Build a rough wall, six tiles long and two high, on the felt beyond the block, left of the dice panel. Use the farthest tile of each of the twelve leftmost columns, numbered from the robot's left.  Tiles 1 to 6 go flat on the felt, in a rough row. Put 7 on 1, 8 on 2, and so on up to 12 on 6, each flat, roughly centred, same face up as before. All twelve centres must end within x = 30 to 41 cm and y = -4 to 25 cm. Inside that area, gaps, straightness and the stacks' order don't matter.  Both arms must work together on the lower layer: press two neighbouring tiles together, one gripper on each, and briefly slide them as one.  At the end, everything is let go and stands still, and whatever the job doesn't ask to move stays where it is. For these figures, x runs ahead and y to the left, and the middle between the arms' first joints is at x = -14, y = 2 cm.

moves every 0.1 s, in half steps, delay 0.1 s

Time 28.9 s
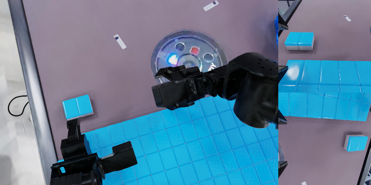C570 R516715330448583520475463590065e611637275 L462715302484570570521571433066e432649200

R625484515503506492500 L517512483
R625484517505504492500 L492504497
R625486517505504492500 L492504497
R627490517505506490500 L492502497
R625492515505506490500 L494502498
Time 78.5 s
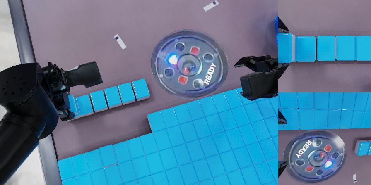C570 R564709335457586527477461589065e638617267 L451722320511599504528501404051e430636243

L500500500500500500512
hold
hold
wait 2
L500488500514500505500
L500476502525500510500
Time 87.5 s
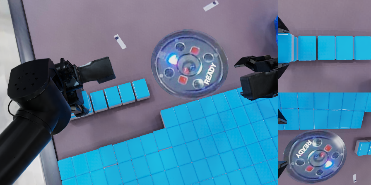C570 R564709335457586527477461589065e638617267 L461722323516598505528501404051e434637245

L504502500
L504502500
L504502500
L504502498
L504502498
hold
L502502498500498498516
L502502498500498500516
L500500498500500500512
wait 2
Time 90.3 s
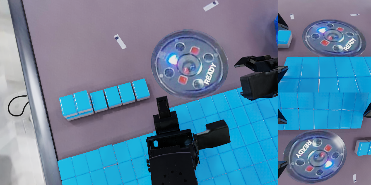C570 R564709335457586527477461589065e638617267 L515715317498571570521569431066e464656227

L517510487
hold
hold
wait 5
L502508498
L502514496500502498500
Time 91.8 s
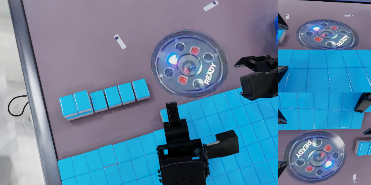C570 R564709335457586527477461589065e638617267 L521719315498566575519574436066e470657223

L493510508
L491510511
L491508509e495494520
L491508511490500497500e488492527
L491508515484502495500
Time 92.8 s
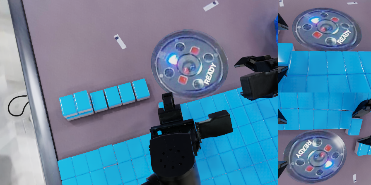C570 R564709335457586527477461589065e638617267 L520721320504579562524559423066e467654233

L487496507461502483500
L489496509461500483500e478466559
L487500513461500483500e482464559
L485502519461502483500
L489508515461502483500
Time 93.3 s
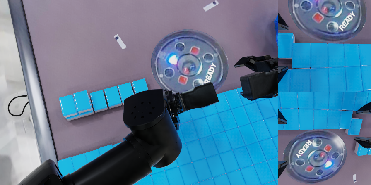C570 R564709335457586527477461589065e638617267 L519723318521594525528519406066e461647245

L493502514479500490500
L493496512
hold
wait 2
L502506502
L502514502500504500500
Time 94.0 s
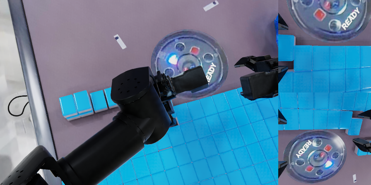C570 R564709335457586527477461589065e638617267 L518725319529595508528500404066e462643251

L500520500
L498514498
L500512498
L502514496
L500512496e495494508
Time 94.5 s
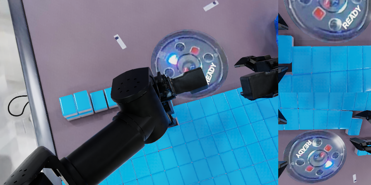C570 R564709335457586527477461589065e638617267 L518727320529595508527500404066e463643251

L500506496500502500472e493492510
L492502503502502502472
L494502502500500502482
L494504498500500502488
L496502498500500502488
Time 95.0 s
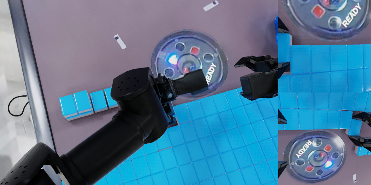C570 R564709335457586527477461589065e638617267 L519729320529595508526500403051e463642252

L496502498500500500488
L494494500
L494486498
L498488500
L502494502
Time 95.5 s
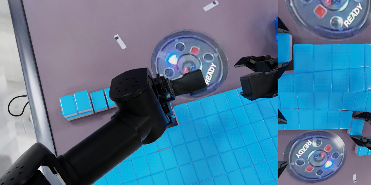C570 R564709335457586527477461589065e638617267 L518728319529595508526500404051e462642252

hold
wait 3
L471482506
L443466510
L412462520502496502490
L402462521
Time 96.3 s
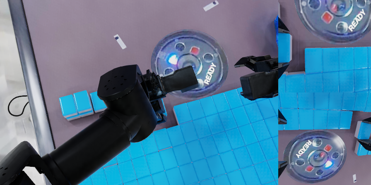C570 R564709335457586527477461589065e638617267 L510723320529595508526500403051e454641251

L396472520
L396482522
L396492520
L394498520500496500490
L410506517
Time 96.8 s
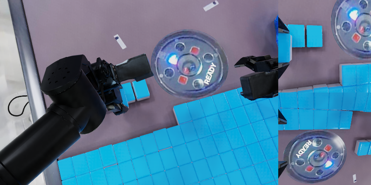C570 R564709335457586527477461589065e638617267 L484718324529595508527500404051e439637249

L427510515
L461512507
L482514501
L498512500
L500512498
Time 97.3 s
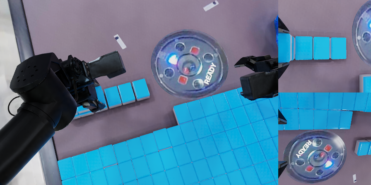C570 R564709335457586527477461589065e638617267 L471721327528596509528501404051e434635248

L504506498
L504504498
L504504498
L504504498
L504504498
L504504498
L504504498
L504504498
R479504490510504495500 L504504498500498500516
R455510479521508492500 L504504498500498500516
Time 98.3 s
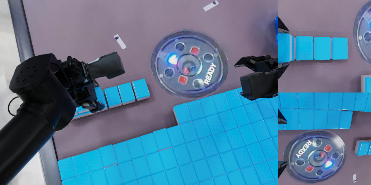C570 R565709336459586530478459589065e637619267 L471722327528596509529501404052e434635248

R421516452523504494500 L506490498504500500512
R412520445523506494500 L504476502510502501500
R404520443520506495500 L477468490512502503500
R402522443520506495500 L452464474510500503500
R404520445523506494500 L429464463510500503500
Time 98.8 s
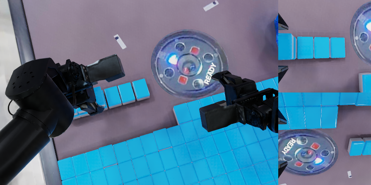C570 R548713328470580553481441578065e628632264 L469717325527595514527507404066e429634243

R404520443521506494500 L419466458512500503500
R419520450521506494500 L415470454512500505500
R435516461523506494500 L417472452510502505500
R464514475512504495500 L417476452510502503500
R485510485 L415480454510500503500
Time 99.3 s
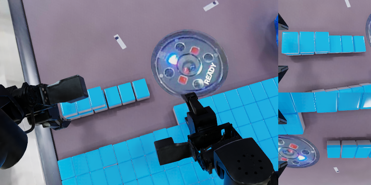C570 R530716319479568570481427566065e609647261 L451709316525594523526516405066e413629228

L429492461510500503500
Re501506486 L442498468510500505500
Re501506486 L469502480
R500504496 L491500491
hold
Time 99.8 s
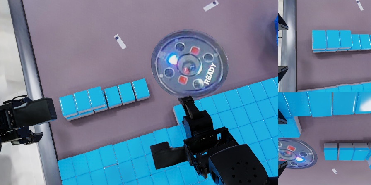C570 R528717317479568570481427565065e606649259 L436707307522593530525525406066e405621215

hold
hold
hold
hold
hold
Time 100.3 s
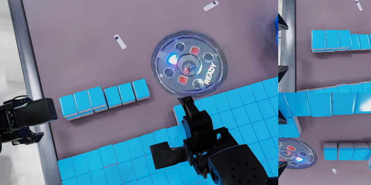C570 R528717318479568570481427565065e606649259 L436707307522593530525525406066e405621215

hold
R500502494
R501502488
R501502484
R501502488
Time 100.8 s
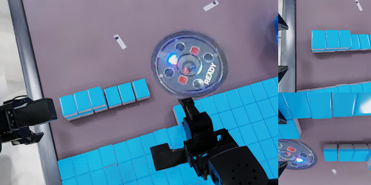C570 R529717316479568570481427565065e606650258 L436707307522593530525525406066e405621215

R498504494
R498506498
R500506498e503504486
R502506498e503504484
R502510498
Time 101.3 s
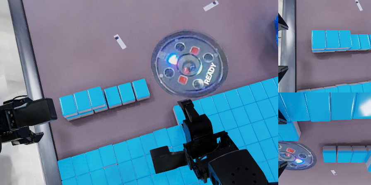C570 R528718315479568571481426565065e606650256 L436707307522593530525525406066e405621215

R500508498
R500506500
R500506500
R500500500
R500500500
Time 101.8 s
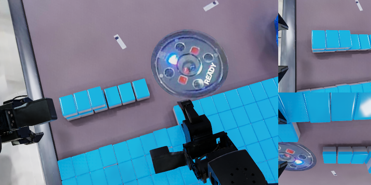C570 R528719316479567571481426565065e606651255 L436707307522593530525525406066e405621215

R500498500
hold
hold
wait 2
R502496504
R503494508
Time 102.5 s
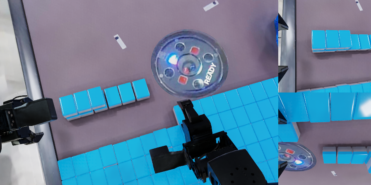C570 R528719316479568570481427565065e606651255 L436707307522593530525525406066e405621215

R503500508
R502506504
R500510504
R500512502
R498508502
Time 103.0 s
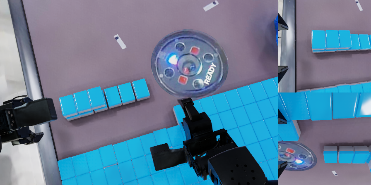C570 R528719317479568571481426565065e606650256 L436707307522593530525525406066e405621215

R500508502
R497508508
R497508512e494502498
R497508510e496502496
R497508512492498501500
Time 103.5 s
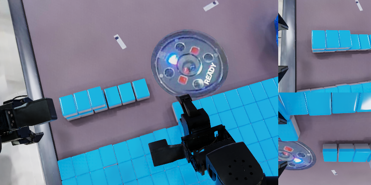C570 R527719320479568571481426565065e605651256 L436707307522593530525525406066e405621215

R495506516484496505500
R500500526482498505500
R500496522488498503500
R497494514476494504500
R496498502455490507500
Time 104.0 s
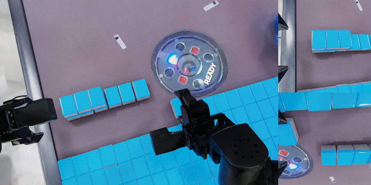C570 R526722321475578557480438576065e607648261 L436707307522593530525525406066e405621215

R499486516455492509500
R499488516457492509500
R499494514455492509500
R503500516455492509500
R503502520455494507500
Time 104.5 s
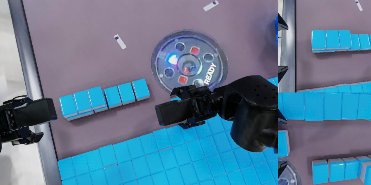C570 R525723319465592518476473593065e610642269 L436707307522593530525525406066e405621215

R503506518453494507500
R497502518475496506500
R501498520
R498498504
hold
